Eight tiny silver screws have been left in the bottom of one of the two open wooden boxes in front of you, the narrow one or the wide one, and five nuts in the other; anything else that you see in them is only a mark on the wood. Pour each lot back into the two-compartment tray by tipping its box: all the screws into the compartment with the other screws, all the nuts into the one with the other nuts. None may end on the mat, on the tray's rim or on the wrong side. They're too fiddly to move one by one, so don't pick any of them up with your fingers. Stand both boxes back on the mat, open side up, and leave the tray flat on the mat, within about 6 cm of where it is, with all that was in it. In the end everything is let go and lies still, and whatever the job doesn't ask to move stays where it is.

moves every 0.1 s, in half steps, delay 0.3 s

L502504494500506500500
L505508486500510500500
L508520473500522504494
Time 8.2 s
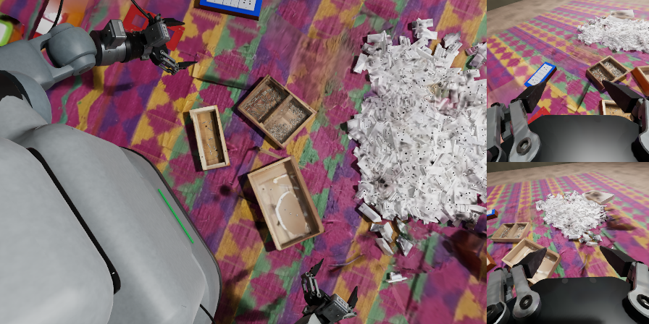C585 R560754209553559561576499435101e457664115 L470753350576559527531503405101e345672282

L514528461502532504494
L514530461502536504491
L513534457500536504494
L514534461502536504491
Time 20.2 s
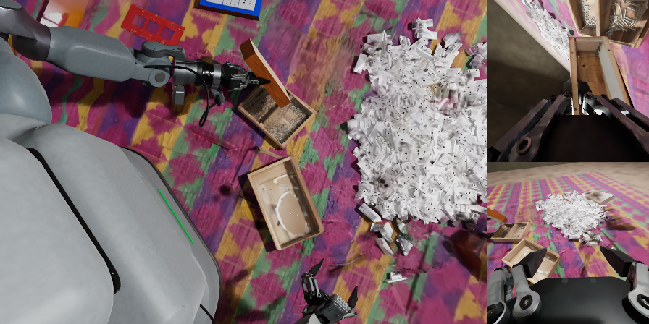C585 R560754209553559561576499435101e457664115 L518768329597524496486567573010e379686330

L482516497505502492491
L484514501506500494491e500522468
L486506499505502488491e502526462
L482512499505502488491
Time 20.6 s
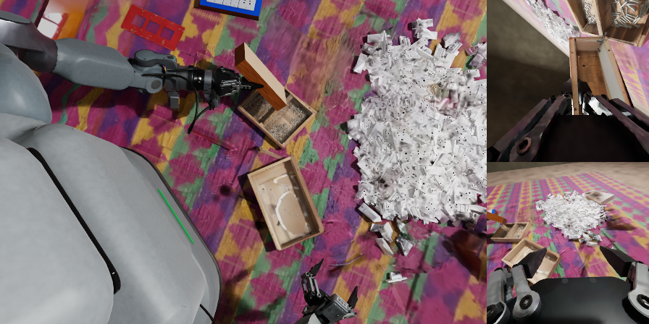C585 R560754209553559561576499435101e457664115 L514770326599511494498563578010e381691325

L484514507506500494491
L490510505506500494491
L492504502505502490491e512526465
L494506502502500494491e506520470
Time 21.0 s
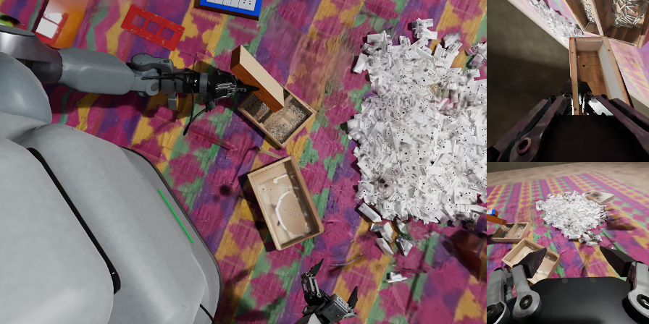C585 R560754209553559561576499435101e457664115 L511771325600504492504560580010e382696320

L495508510
L494504504
hold
hold
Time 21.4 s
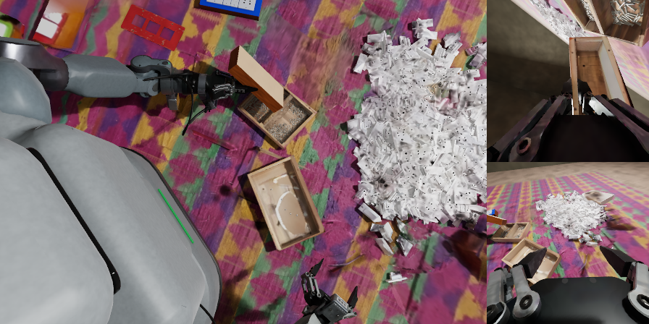C585 R560754209553559561576499435101e457664115 L511771325600499491508558581010e384699315

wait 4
L498494498498500504491
L496490496495498508491
L491476489485498517491
L489466479477498523491
L488458475478498525491e437442520
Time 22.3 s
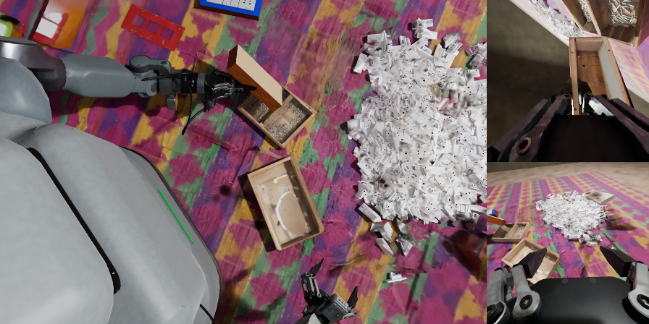C585 R560754209553559561576499435101e457664115 L510771326600501492505559581010e381697316

L492458470476498526491e447444517
L490462473475498524491
L491468477476498526491
L488478475476496528491
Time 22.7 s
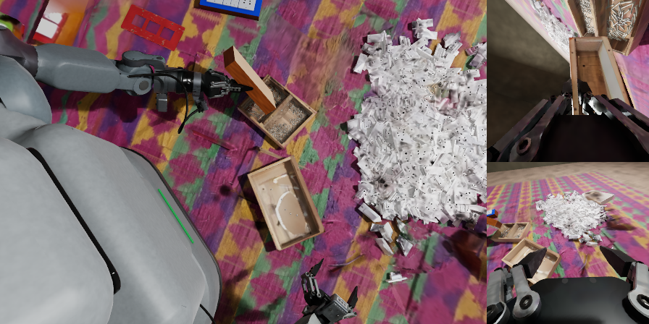C585 R560754209553559561576499435101e457664115 L507767324598519494491570571010e371687321

L490478475476496526491
L488486475476498526491
L489490479476498528491
L489496479476496528491
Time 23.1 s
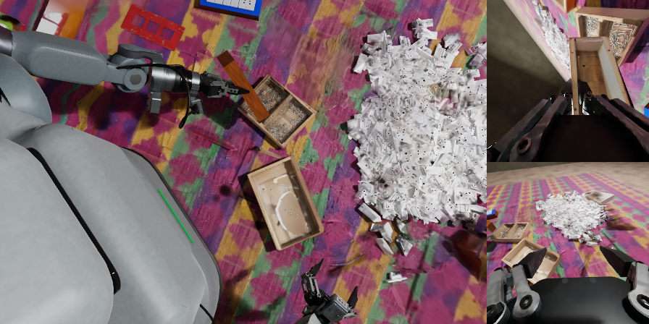C585 R560754209553559561576499435101e457664115 L504763320592538493473578556010e365676326

L489496479478496525491
L487504479478498527491
L489508483476498528491
L493508484478496525491
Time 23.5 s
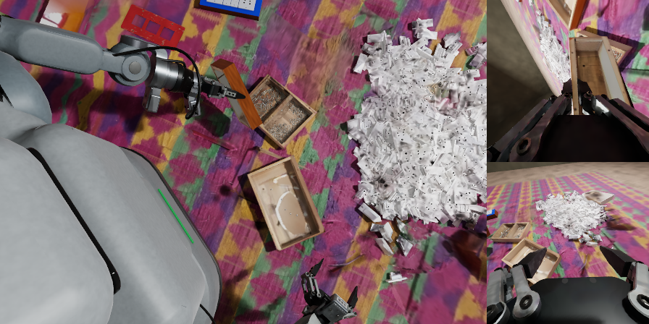C585 R560754209553559561576499435101e457664115 L501763316583554487454580540010e364670331

L491512487478496525491
L491516485476496526491
L493518488478496527491
L491524489478496527491
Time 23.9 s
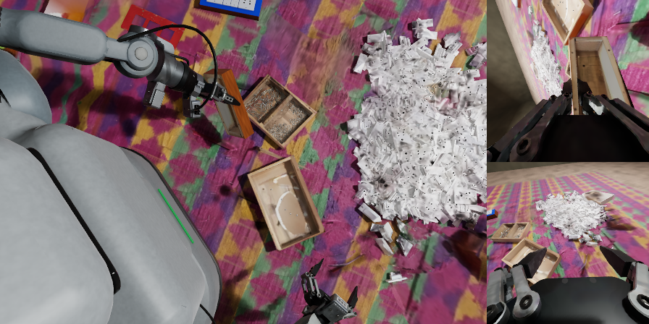C585 R560754209553559561576499435101e457664115 L497766312572566480439575526010e365669333

L491526487478496525491
L489530487478496527491
L489532487476496528491
L491534489476496528491
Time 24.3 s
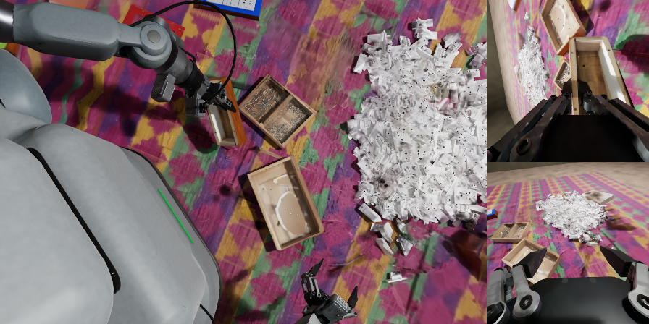C585 R560754209553559561576499435101e457664115 L495770309558575469424564511010e369673334

L489538491478496529491
L489538491478494527491
L489538489478494527491
L487542489476496530491
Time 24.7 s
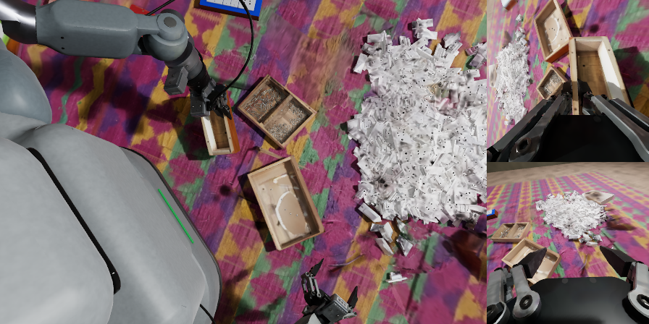C585 R560754209553559561576499435101e457664115 L491777304541579455410544496010e377681334

L489540489476496528491
L487544491478494527491
L485550489476494530491
L490558493481496523491
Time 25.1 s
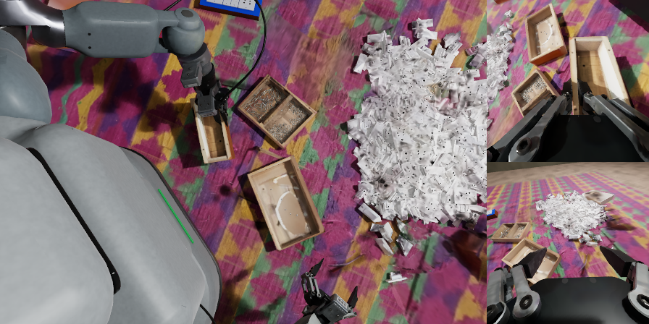C585 R560754209553559561576499435101e457664115 L488783301528577443404526488010e386688333

L496558500491498515491
L494550500495498510491
L498532500496498506491
L498526502
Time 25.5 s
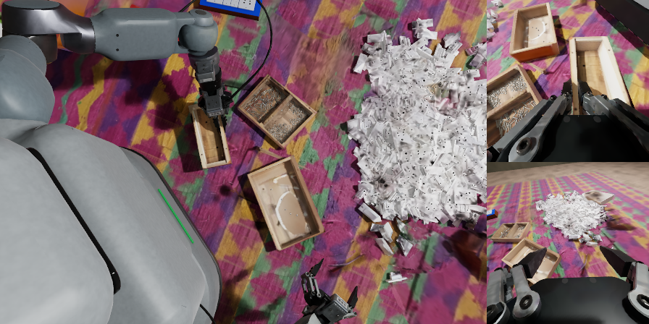C585 R560754209553559561576499435101e457664115 L486794298516571432402504482010e398695331

L500524502e520500507
L500524500e519498509
L496520502
L498516504
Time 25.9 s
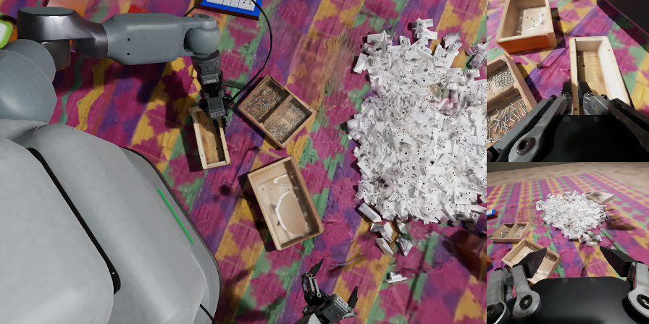C585 R560754209553559561576499435101e457664115 L485800298514570430402500480010e403698329

L502514500
L502514500
L502514500
L502512500
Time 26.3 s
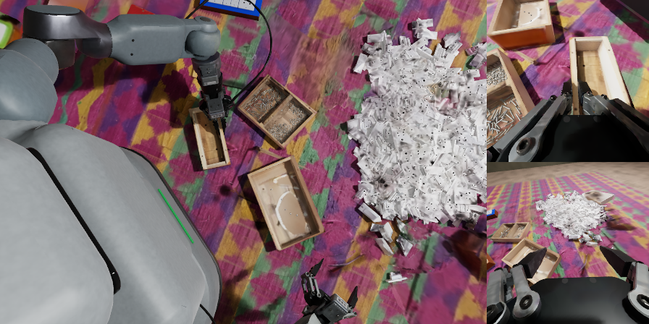C585 R560754209553559561576499435101e457664115 L485804298514570430402500480010e405698330

L502506500
Le506496508
Le506496508
L496502502
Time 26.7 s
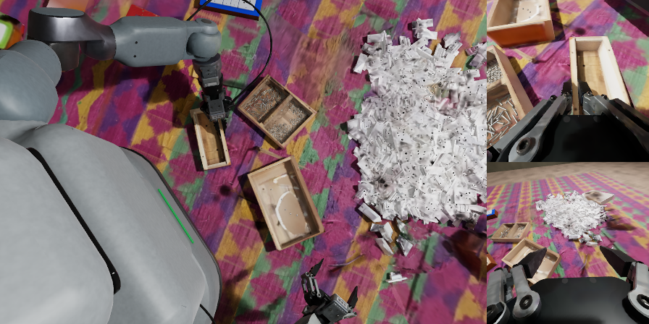C585 R560754209553559561576499435101e457664115 L485806298514570430402500481010e407699329

L496502504
L496502504
L496502504
L496502504
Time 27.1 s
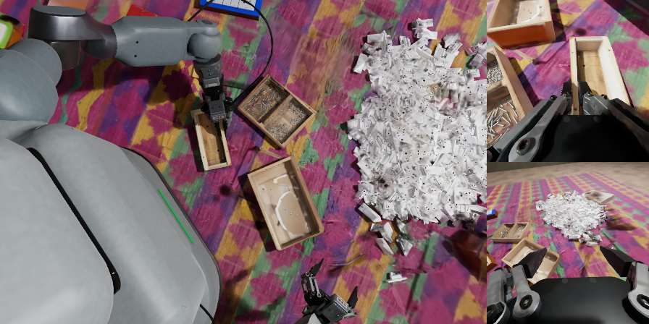C585 R560754209553559561576499435101e457664115 L486806297514570430402500481010e407698330

L496500502
L498500502500500500529
L498502500500500500529
L500500498498500500524
L502498498498500500508
L506498498
L506498496
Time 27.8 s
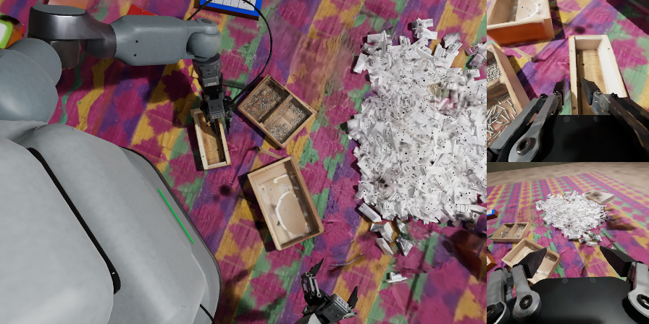C585 R560754209553559561576499435101e457664115 L485807298514570430402500481034e407698330

L504498496
hold
L500480500
L500458502
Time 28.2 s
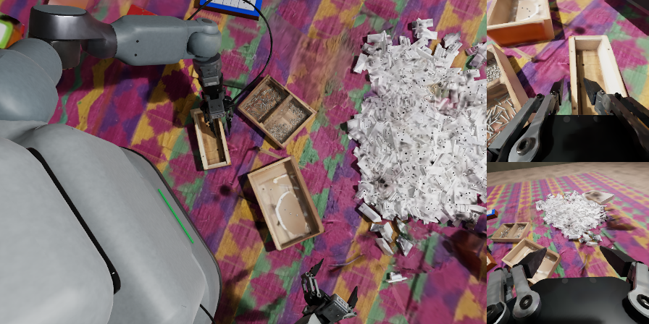C585 R560754209553559561576499435101e457664115 L485807298514570430402500481038e407698330

L495432520
L492414533
L491416549
L489426555
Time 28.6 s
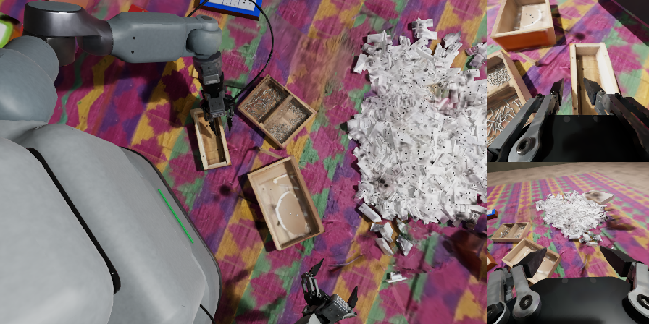C585 R560754209553559561576499435101e457664115 L485801298514570430402499480038e405696332

L490448539e482458537
L499460522e490462533
L496482504
L498494500
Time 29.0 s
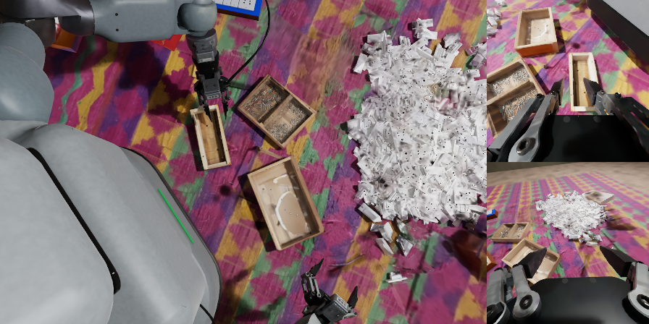C585 R560754209553559561576499435101e457664115 L483785307514569429402499480038e399689338

hold
hold
L498500504
L498500504
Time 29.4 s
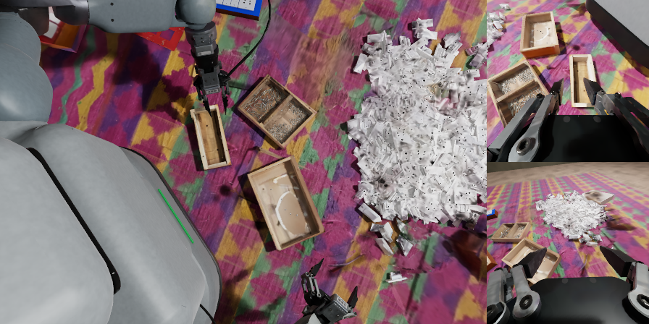C585 R560754209553559561576499435101e457664115 L483782308514570430402500481038e398685342

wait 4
R499506510500494500500
R495512520500490500500
R490526539498478500491
R485536555498468500491
R494524534500480500493
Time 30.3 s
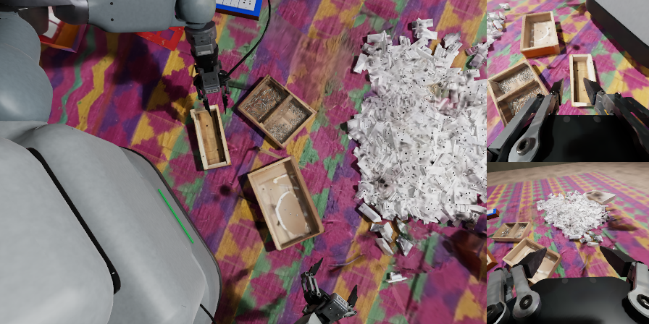C585 R559755210552559561577499436101e458664115 L483782309514570430402500481038e397685342

R492528535500480502490
R485538549498470502492
R496524534498480500494
R494528532498478500490
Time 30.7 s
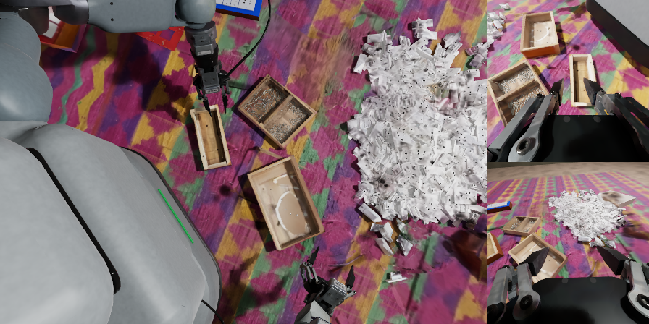C585 R557760219540559570587499451092e469668115 L483782309514570430402500481038e397685342

R485540547498468500492
R491544551498464500487
R491546547498464502491
R495546542498464500487
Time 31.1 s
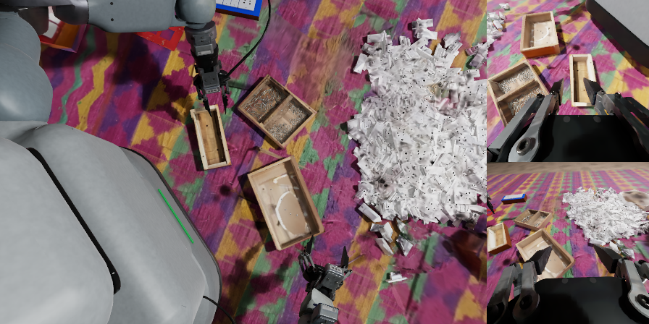C585 R554766228526560575595499468082e479672117 L483782309514570430402500481038e397685342

R495546540498464500490
R494546538498464500486
R496544534498466500490
R501530520498480500494
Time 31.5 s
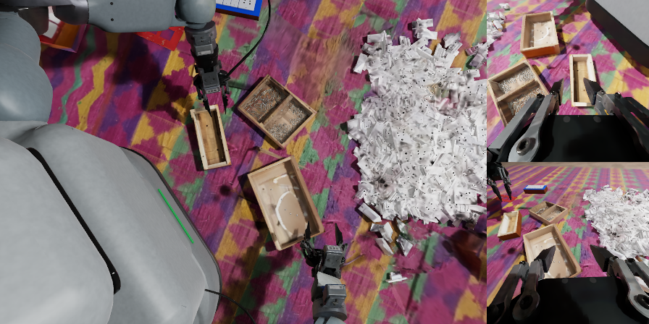C585 R552775238505561579600499495068e493680124 L483782309514570430402500481038e397685342

R503524514498484500491
R495526514498480500492
R499524516498480500494
R499520512498484502500
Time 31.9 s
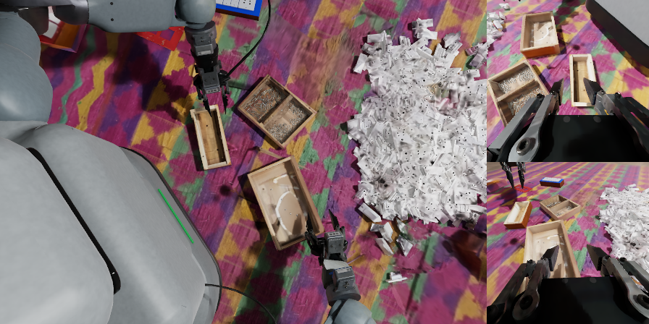C585 R550782244489562578599499515056e503687133 L483782309514570430402500481038e397685342

R501516510500488500494
R499516508500490500494
R496516504498490500495
R498514506498490500500
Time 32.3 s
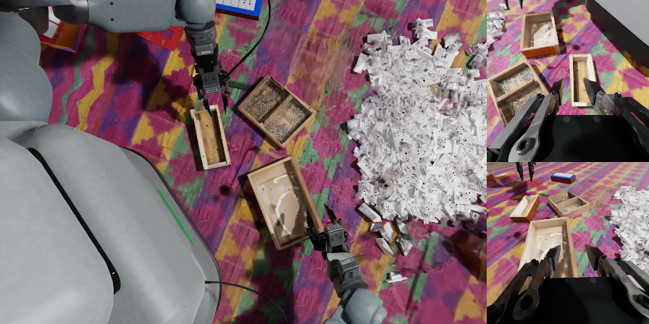C585 R550786247479562575596499528049e508691140 L483782309514570430402500481038e397685342

R499514508500488500500
R498510506500492500500
R500506500
hold
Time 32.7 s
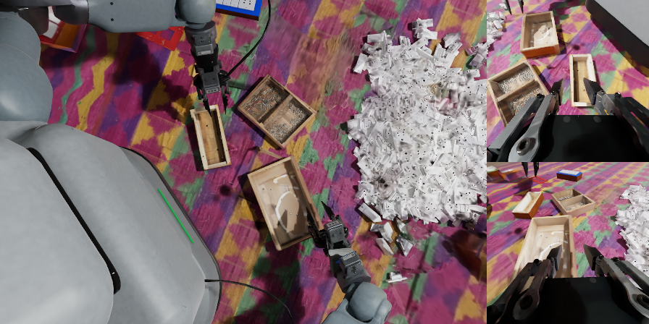C585 R549788248473563573594499535044e511693143 L483782309514570430402500481038e398685342

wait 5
R497506510
R493514518
R488526531
R488536535
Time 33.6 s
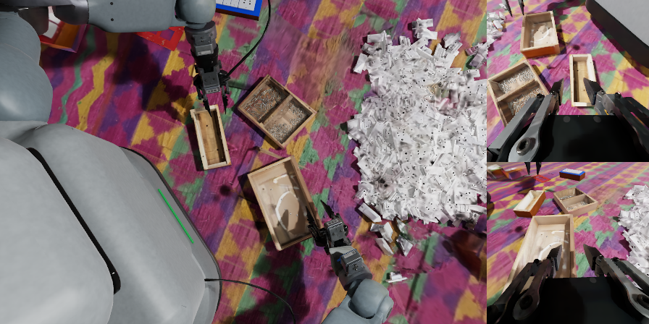C585 R549790249471563572593499537044e512694146 L483782309514570430402500481038e398685342

R492524525
R495522516500502500494
R499526514500502500494
R493528516
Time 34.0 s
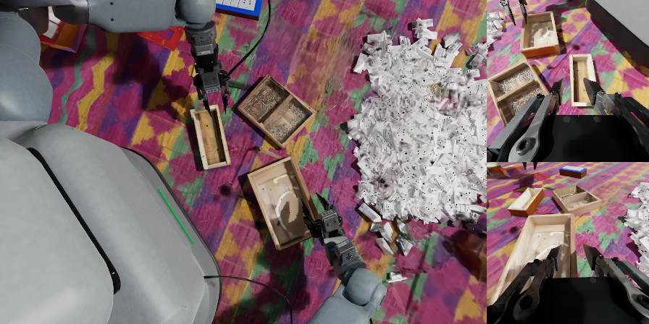C585 R547794254471563572593500538044e512697150 L483782309514570430402500481038e398685342

R499522510
R500518506500500500493
R500516504500500500493
R502516504500502500494
